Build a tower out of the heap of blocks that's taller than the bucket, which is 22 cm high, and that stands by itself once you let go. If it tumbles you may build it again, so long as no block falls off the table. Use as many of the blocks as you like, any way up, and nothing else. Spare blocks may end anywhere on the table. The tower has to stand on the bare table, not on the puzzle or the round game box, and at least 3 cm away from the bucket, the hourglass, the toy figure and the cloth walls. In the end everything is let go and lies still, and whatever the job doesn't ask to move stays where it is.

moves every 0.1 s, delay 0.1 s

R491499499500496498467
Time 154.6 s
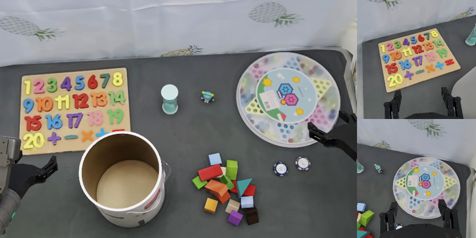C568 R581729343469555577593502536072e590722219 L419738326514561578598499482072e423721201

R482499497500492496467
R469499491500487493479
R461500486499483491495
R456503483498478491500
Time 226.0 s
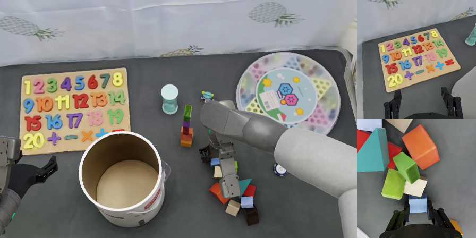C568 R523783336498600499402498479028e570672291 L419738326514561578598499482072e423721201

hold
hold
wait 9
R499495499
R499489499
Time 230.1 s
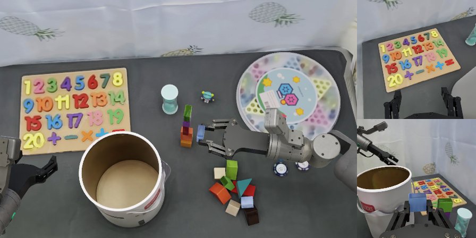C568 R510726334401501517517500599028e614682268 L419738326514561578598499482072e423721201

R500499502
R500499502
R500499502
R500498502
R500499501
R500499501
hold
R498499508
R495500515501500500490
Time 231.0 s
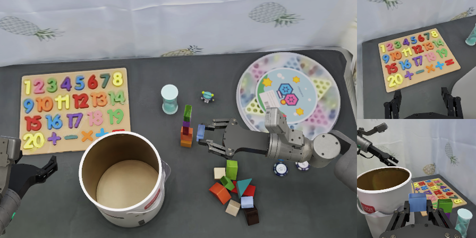C568 R510726335401500517517501599028e612682269 L419738326514561578598499482072e423721201

R491499524
R490500526502501500490
R492499521
R494501517
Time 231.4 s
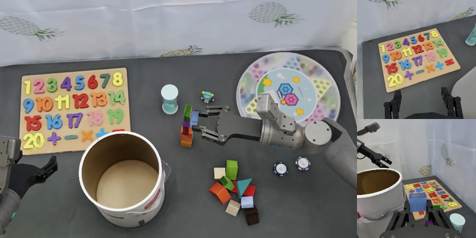C568 R507726343402500517517499598028e607684273 L419738326514561578598499482072e423721201

R495501516
R495501514501500499490
R497501511
R498500506
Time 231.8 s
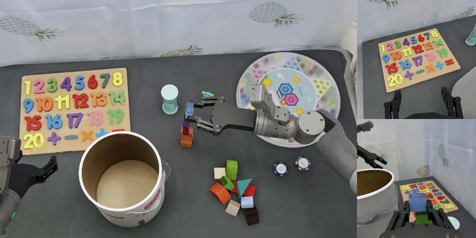C568 R504727349402500517517498598028e601686276 L419738326514561578598499482072e423721201

R499502504
R499504504
R499506504
R499504502
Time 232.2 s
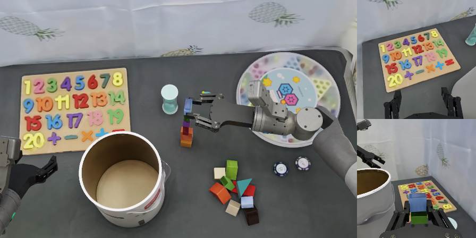C568 R504728350402501517517498598028e599687277 L419738326514561578598499482072e423721201

R500504501
R500505501
R500505500500500500504
R500503499
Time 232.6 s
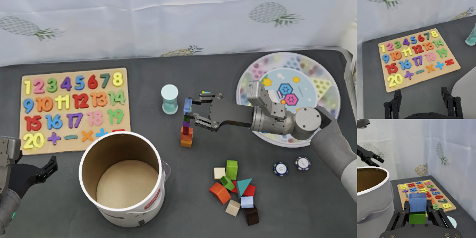C568 R503729351402501517517498598028e597688278 L419738326514561578598499482072e423721201

R500502500500500500514
hold
R500501499500500500512
R500501499500500500505
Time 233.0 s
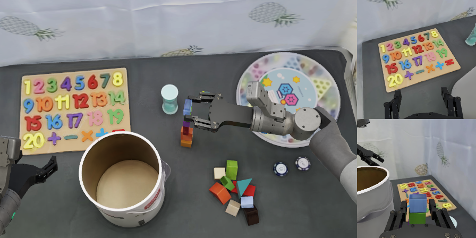C568 R503730351402501517517498598041e597688278 L419738326514561578598499482072e423721201

hold
hold
hold
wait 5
R506500499500500500528
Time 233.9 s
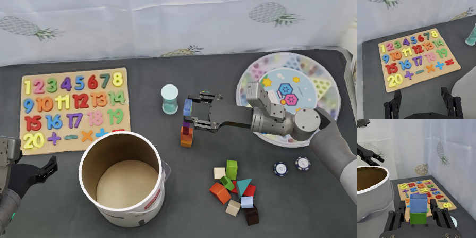C568 R503730351402501517517498598044e597688277 L419738326514561578598499482072e423721201

R512500498500500500528
R522500496500500500517
R525499495
R520500496
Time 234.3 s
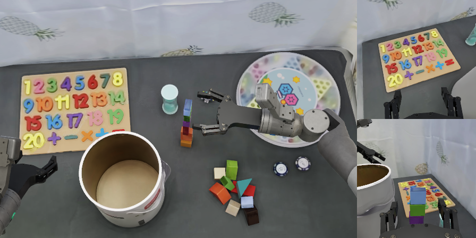C568 R511730350402501517517497598071e600687276 L419738326514561578598499482072e423721201

R515499496
R513499496
R513499498
R510499498
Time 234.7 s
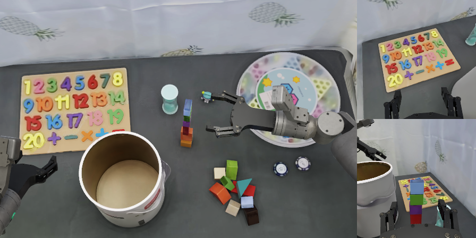C568 R516730349402501517517497598071e604687274 L419738326514561578598499482072e423721201

R508499498
R505499498
R505499498
R506499498
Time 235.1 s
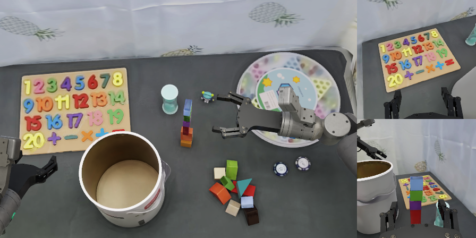C568 R520730348402501517517497598071e605686273 L419738326514561578598499482072e423721201

R507499499
R506499499
R504499500
hold
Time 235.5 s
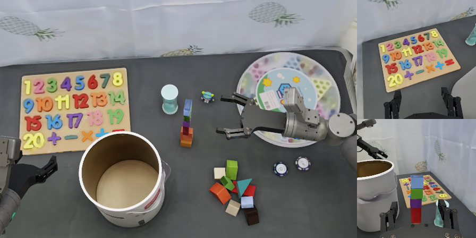C568 R522730347401501517517497598071e606686273 L419738326514561578598499482072e423721201

hold
hold
hold
hold
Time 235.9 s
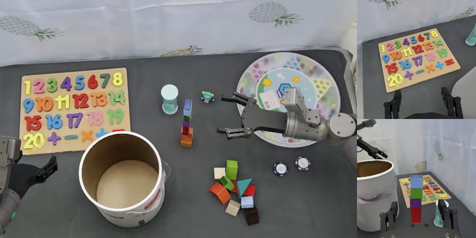C568 R522730347401501517517497598071e606686272 L419738326514561578598499482072e423721201

hold
hold
hold
hold
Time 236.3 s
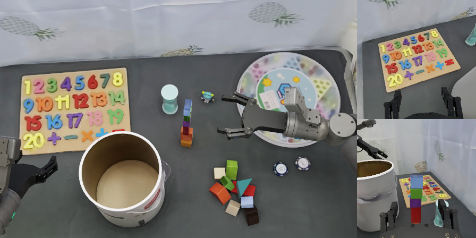C568 R522730348402501517517497598071e606686272 L419738326514561578598499482072e423721201

hold
hold
hold
hold
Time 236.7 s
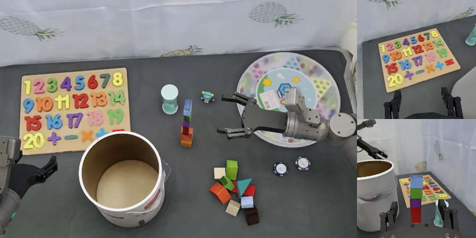C568 R522730348402501517517497598071e606686272 L419738326514561578598499482072e423721201

done
